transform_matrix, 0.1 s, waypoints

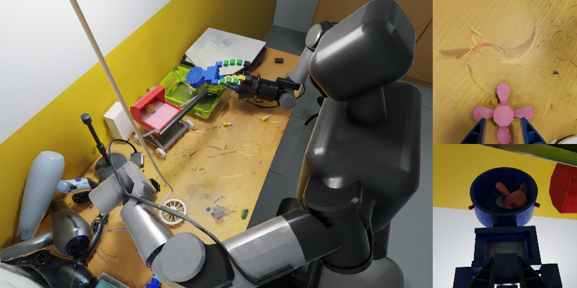R 476 -291 173, 92 33 21, -26 92 -29, 18. L 509 232 62, 25 -34 -91, -80 -59 0, 28. Camera 118 469 866, 27 -53 -81, -89 -45 0
right matrix: 0.285 -0.263 0.922 0.476 -0.212 0.920 0.328 -0.291 -0.935 -0.289 0.206 0.173; gripper: 0.018
left matrix: 0.541 -0.804 0.246 0.509 -0.730 -0.594 -0.338 0.232 0.418 0.004 -0.908 0.062; gripper: 0.028

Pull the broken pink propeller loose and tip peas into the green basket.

right matrix: 0.239 -0.216 0.947 0.474 -0.005 0.975 0.224 -0.292 -0.971 -0.058 0.232 0.177; gripper: 0.000
left matrix: 0.539 -0.805 0.246 0.508 -0.730 -0.593 -0.340 0.232 0.420 0.003 -0.908 0.062
